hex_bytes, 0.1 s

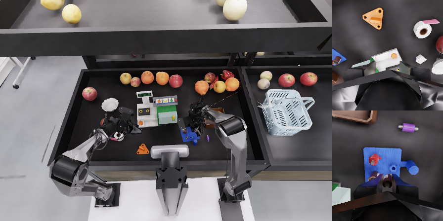R 135 987 505, -1 100 0, 24 0 -97, 16. L -198 882 458, 14 91 38, -95 1 32, 49. Camera 1084, -2 84 54, 100 2 0

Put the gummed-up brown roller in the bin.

8757927F78347FD86EFFF8008008008008008006F1
